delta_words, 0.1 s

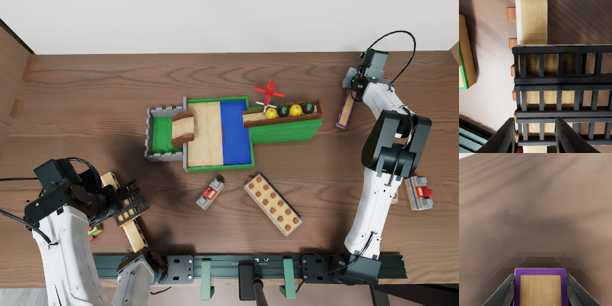R 453 792 575, 29 71 64, 91 0 -41, 31. L -325 674 97, -10 99 14, 85 1 52, 29. Camera 806, -2 94 34, 100 2 0

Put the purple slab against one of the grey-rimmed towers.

R right 1 up 6 away 2 tipaway 1 close 13 L right 0 tipaway 0 close 1
